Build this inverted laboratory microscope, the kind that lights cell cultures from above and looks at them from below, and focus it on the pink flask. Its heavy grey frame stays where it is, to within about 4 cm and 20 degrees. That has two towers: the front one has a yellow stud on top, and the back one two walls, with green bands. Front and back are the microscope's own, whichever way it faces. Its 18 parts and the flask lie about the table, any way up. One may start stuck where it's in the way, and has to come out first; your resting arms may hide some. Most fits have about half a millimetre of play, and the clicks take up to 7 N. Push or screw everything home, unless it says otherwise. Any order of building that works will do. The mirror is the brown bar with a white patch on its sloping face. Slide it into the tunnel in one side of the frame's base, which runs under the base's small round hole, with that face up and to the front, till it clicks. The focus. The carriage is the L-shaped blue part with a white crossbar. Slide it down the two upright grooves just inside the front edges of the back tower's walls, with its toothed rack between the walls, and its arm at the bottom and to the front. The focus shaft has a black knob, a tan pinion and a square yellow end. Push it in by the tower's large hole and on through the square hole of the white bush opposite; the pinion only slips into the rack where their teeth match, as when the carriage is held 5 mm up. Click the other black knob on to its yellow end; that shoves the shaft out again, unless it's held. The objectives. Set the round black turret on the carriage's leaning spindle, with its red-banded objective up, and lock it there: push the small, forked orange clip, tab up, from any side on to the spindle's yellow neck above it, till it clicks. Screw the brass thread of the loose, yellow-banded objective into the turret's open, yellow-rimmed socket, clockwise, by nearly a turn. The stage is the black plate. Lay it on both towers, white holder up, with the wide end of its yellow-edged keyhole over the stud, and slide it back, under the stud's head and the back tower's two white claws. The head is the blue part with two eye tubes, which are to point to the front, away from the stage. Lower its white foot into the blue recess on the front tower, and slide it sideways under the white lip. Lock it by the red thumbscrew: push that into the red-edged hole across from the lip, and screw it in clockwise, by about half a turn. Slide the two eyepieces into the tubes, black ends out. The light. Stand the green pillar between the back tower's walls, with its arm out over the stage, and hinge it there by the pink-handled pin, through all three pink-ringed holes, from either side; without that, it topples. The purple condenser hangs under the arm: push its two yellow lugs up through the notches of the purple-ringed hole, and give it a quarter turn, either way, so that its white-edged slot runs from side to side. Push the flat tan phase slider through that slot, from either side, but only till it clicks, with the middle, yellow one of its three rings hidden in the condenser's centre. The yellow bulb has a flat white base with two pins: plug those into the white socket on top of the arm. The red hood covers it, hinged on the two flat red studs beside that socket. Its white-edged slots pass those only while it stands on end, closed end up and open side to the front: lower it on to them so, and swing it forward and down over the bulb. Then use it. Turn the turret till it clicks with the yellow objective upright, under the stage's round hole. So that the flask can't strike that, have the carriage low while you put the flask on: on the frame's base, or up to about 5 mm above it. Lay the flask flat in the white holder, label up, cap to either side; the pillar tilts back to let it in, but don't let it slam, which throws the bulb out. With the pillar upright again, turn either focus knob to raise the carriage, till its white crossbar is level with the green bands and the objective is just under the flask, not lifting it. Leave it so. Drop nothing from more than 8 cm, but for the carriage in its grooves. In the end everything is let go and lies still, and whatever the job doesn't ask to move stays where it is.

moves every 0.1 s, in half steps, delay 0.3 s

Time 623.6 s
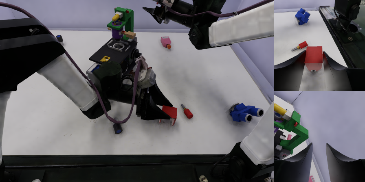C549 R510553389413489547538423551040 L532600315598500478478496403041

R520510419471482487500
R518528418466482488500 L493498501
R520546417462482488500 L486498503
R523558412458484486500 L479498504
R525552406459484489500 L475498502
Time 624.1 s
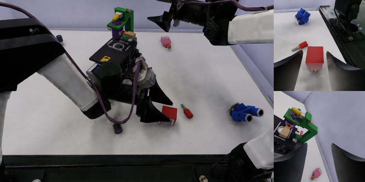C549 R515553378410500543530429563059 L532601315598501478478497402059

R524548404463484490500 L471498496
R525552402462484492500 L469498491
R517544425467486495500 L473496486
R517546425468486497500 L475490487
R516548422468486497500 L476484485502504496500
